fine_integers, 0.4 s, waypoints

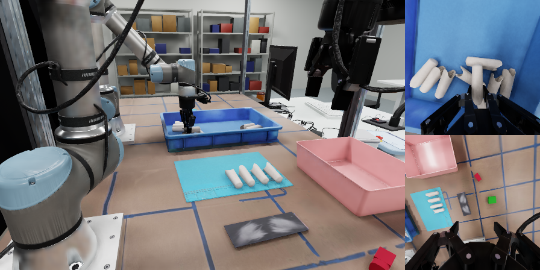R 496 -461 350, -7 1 -100, -21 -98 0, 87. L 376 255 46, 0 0 -100, 25 -97 0, 29. Camera 213 -791 448, 20 90 -37, 98 -22 1
49560,-46121,35000,-31154,3248,1125,8715,37561,25477,4612,-31138,-3952,-11,2861

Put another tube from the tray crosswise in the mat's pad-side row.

49569,-46103,35008,-31156,3244,1124,8720,37550,25192,10548,-31131,-3896,59,12
